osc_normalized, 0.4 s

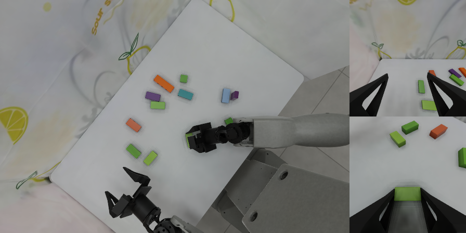R 331 5 17, 44 54 -72, 78 -63 0, 55. L 447 248 191, 94 2 -35, 1 -100 -1, 89. Camera 406 17 839, 4 -6 -100, -79 -61 0

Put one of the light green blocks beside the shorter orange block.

[0.060, 0.009, 0.159, -0.010, -0.008, 0.045, 0.68, 0.000, 0.000, 0.000, 0.000, 0.000, 0.000, -0.98]
